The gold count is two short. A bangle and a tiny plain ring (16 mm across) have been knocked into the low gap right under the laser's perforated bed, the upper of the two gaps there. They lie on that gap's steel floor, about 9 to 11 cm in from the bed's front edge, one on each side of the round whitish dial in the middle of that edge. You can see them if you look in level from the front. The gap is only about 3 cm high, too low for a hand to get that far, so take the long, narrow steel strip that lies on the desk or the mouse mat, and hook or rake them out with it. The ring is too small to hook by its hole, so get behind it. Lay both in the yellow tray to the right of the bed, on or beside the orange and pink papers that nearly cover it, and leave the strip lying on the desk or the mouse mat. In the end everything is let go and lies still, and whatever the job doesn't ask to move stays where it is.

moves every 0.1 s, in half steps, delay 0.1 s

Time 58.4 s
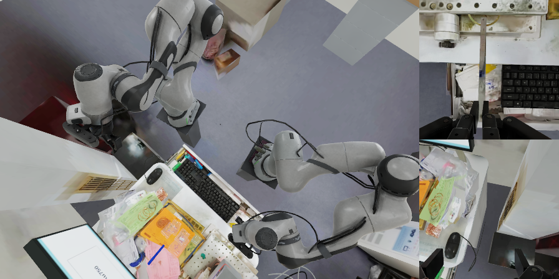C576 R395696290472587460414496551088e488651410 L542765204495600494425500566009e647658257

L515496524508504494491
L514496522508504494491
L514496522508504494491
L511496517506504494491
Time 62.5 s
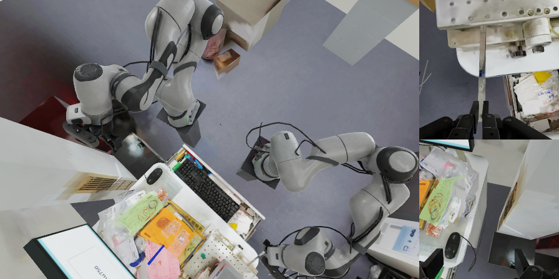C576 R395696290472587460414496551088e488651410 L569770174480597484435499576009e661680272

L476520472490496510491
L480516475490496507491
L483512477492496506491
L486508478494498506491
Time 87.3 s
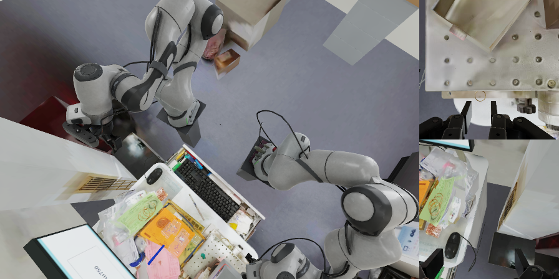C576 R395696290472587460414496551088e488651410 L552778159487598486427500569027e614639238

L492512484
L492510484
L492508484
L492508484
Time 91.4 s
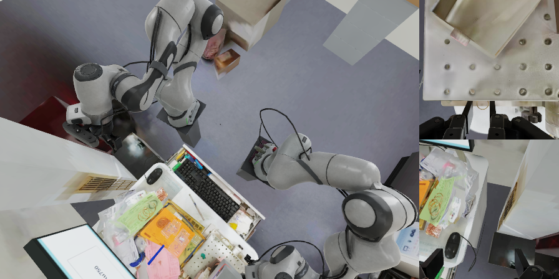C576 R395696290472587460414496551088e488651410 L552781156487598485426501568016e616642235

L492500506
L492500506
L492500506
L492500506
L492500506
L492500506
L492500506
L498494510
L503488514
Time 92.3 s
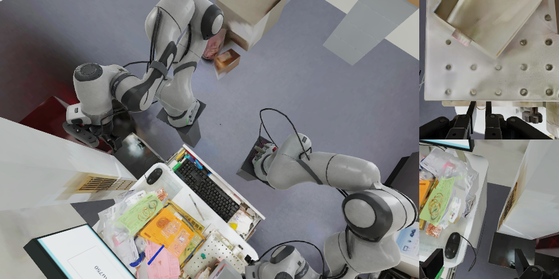C576 R395696290472587460414496551088e488651410 L552781156487598484426501568015e616642235

L523468531
L541448546
L543452538
L543470529
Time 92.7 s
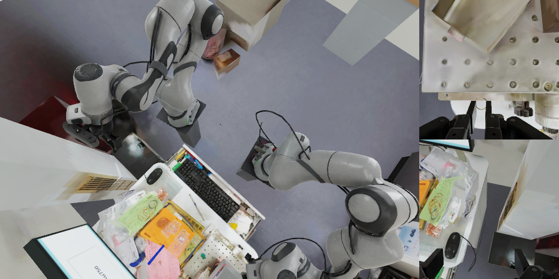C576 R395696290472587460414496551088e488651410 L552777160484597484426499567015e618641239

L528486519
L511492512
L504492507
L506492503
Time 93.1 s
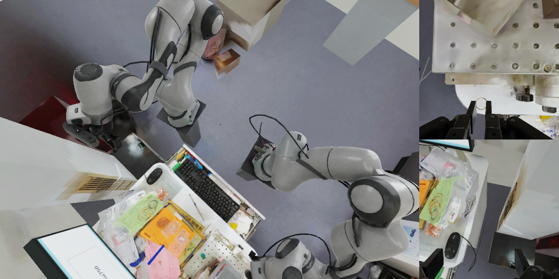C576 R395696290472587460414496551088e488651410 L555775162485598484426499567015e618638245

L508492502
L510494502
L507498501
hold
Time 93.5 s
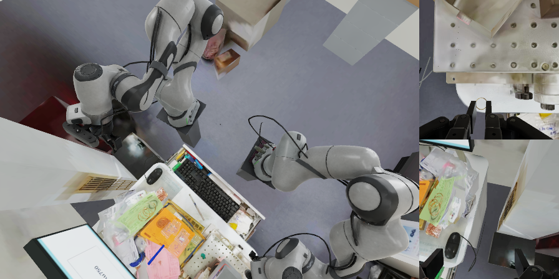C576 R395696290472587460414496551088e488651410 L556774163486598484426500568015e617637246

hold
hold
hold
L493498529504498503500
L486494559507498505500
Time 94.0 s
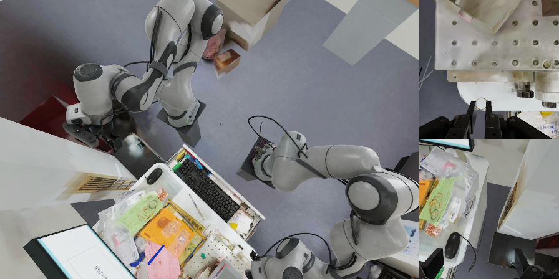C576 R395696290472587460414496551088e488651410 L556774163486598485426500568015e617636247

L483490584510498506500
L492494570509500504500
L489494574507498501500
L482492577507496501500
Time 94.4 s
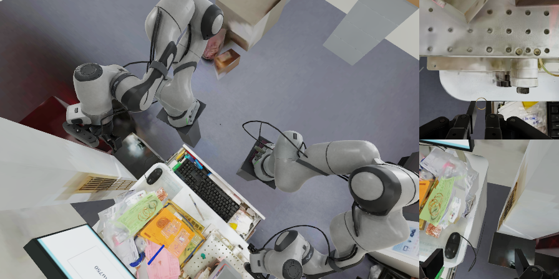C576 R395696290472587460414496551088e488651410 L554773173483598488426495567015e618635252

L472490587508496498500
L478492569505494497500
L472492567504492495500
L465492566503490494500
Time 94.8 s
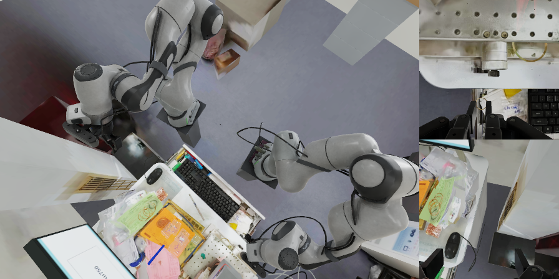C576 R395696290472587460414496551088e488651410 L549771185482598490426493567015e618632259

L457488573503490494500
L467492558502492492500
L463490554502490490500
L455488551499490489500
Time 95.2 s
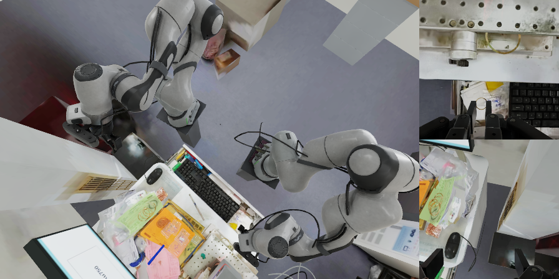C576 R395696290472587460414496551088e488651410 L543770194484598491424494565015e616631262

L444486557499488489500
L457488543497490490500
L453490539497492490500
L445488536496490488500
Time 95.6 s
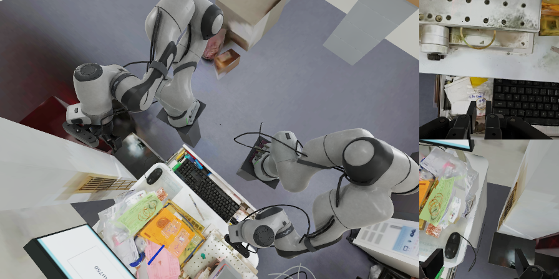C576 R395696290472587460414496551088e488651410 L534769204489599490422497562015e612629263

L429486542498490488500
L438488533498492488500
L433488527496494488500
L426486519495492487500e438488477
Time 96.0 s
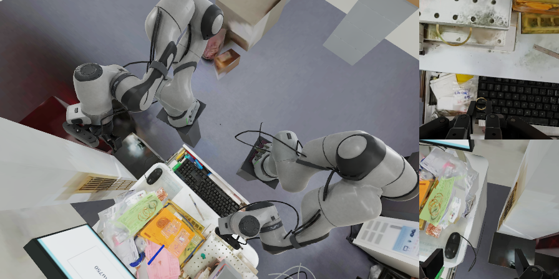C576 R395696290472587460414496551088e488651410 L525768211493599490420500560015e606627262

L416484517493492488500
L428484509493494488500
L423484505492496489500
L418484503493496488500
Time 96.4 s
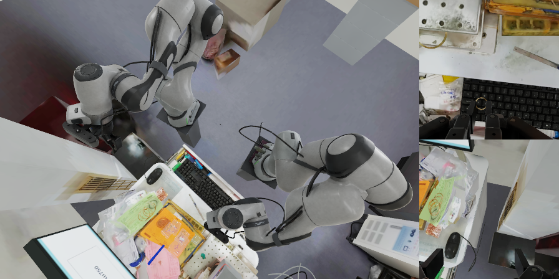C576 R395696290472587460414496551088e488651410 L516768216497599490420504559015e598625260

L408484506493496488500
L421484501493496490500
L417486497492498489500
L412486497493500490500
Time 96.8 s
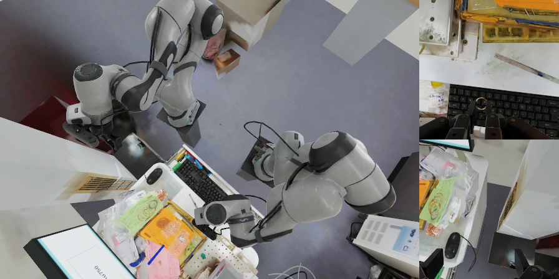C576 R395696290472587460414496551088e488651410 L505767219501599489420507559015e586624260

L401486496493502490500
L418486494494502492500
L415488489494506492500
L409488487494508494500
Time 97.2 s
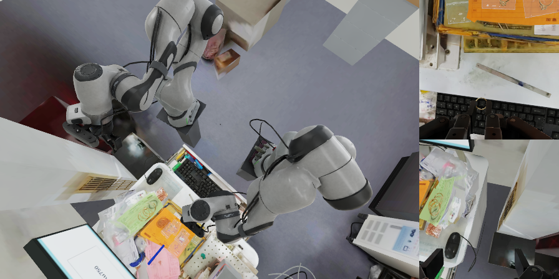C576 R395696290472587460414496551088e488651410 L494767221503599488420509559015e573624264

L399486488495510496500
L418486487495508496500
L414488487495512496500
L407490486497514499500
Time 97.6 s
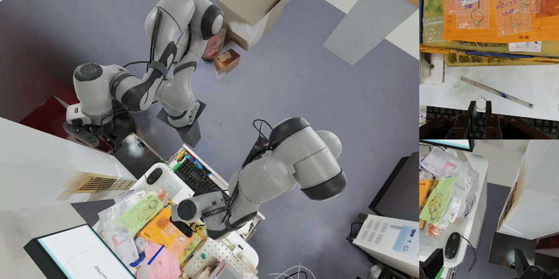C576 R395696290472587460414496551088e488651410 L482767220503599488422510562015e560626270

L395488486500516500500
L414488487498512501500
L413488481500516500500
L407490479502518504500
